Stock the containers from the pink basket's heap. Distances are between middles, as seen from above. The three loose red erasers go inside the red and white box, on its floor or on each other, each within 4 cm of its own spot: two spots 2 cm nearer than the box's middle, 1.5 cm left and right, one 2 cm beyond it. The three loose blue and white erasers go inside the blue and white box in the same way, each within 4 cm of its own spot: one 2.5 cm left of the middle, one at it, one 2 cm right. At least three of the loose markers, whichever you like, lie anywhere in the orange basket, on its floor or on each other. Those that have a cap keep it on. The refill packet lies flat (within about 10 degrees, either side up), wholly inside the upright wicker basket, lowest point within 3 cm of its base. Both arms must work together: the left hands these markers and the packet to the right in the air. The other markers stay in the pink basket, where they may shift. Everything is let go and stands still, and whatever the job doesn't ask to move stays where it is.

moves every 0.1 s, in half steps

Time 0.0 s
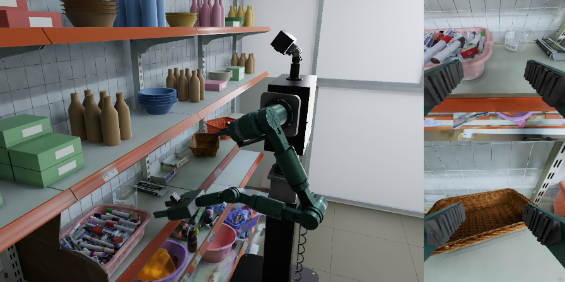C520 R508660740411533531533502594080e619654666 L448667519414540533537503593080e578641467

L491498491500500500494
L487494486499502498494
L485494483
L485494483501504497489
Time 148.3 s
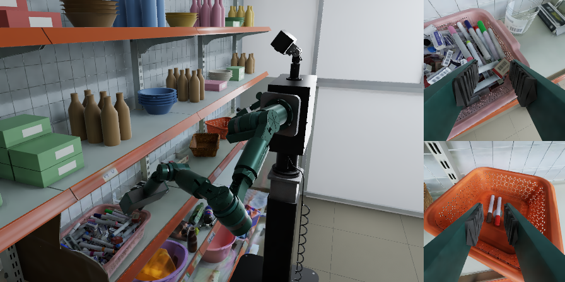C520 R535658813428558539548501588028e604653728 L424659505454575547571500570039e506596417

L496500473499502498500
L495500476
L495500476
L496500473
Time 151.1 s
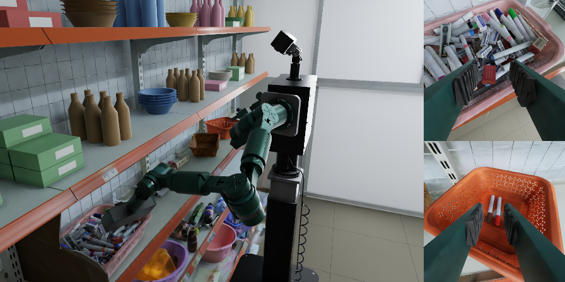C520 R535658813428558539548501588028e604653728 L419658478455575547572500569039e515585412

L498500492
L498500492
L499500494
L499500494
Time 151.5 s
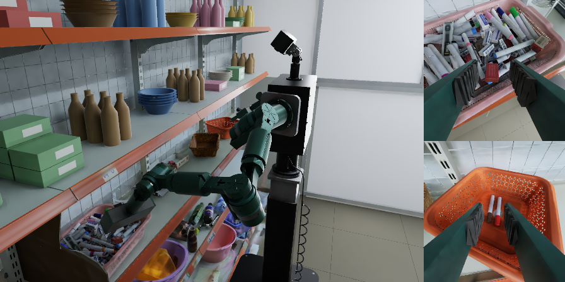C520 R535658813428558539548501588028e604653728 L419658476455576547572500569039e515586412

L498500492
L500500496
hold
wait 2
L498510501
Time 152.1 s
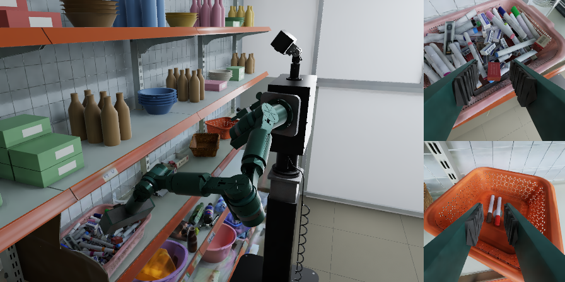C520 R535658813428558539548501588028e604653728 L418658475455576547572500569039e515586412

L497518504
L497518504
L497514504
L496508502
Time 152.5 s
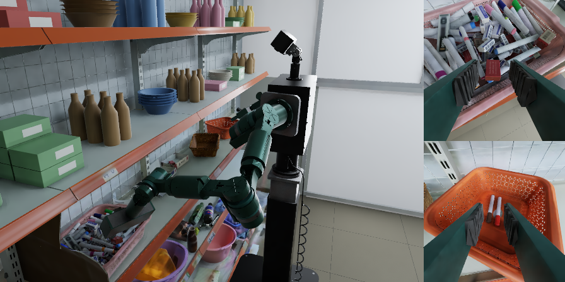C520 R535658813428558539548501588028e604653728 L418662476455576547572500569039e514588412

L496508502
L497510504
L499510503
L498510501
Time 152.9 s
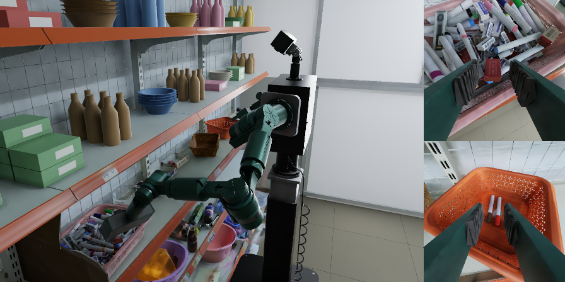C520 R535658813428558539548501588028e604653728 L418664476455576547572500569039e514589412

L496510502
L496508502
L498506501
L499508503
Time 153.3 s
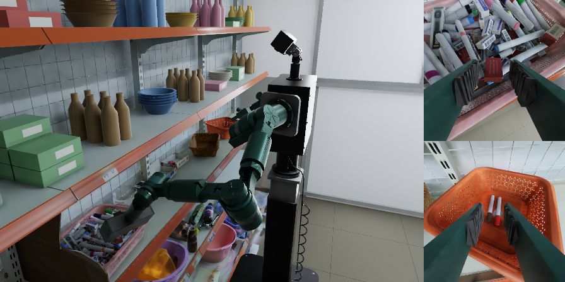C520 R535658813428558539548501588028e604653728 L417666476455576547572500569039e513590413

L499508503
L498506501
L498506501
L499508503
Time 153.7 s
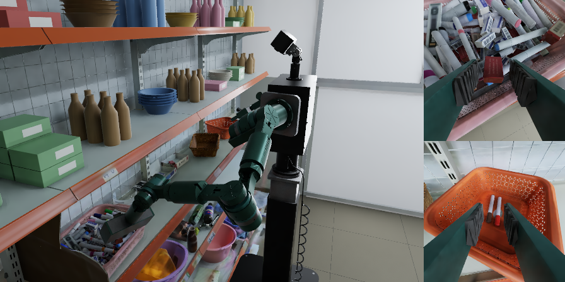C520 R535658813428558539548501588028e604653728 L417667477455576547572500569039e513591413

L497508504
L496508502
L498506501
hold
